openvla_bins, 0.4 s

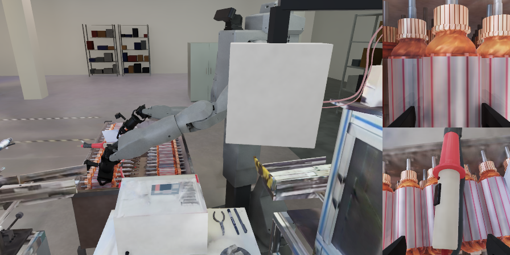R -438 47 1571, -72 66 21, -2 -33 94, 67. L -438 256 1266, -43 69 58, -12 -68 72, 53. Camera 747, 0 -94 -34

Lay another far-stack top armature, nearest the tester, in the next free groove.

128 128 128 128 128 128 193 125 132 131 128 128 128 150
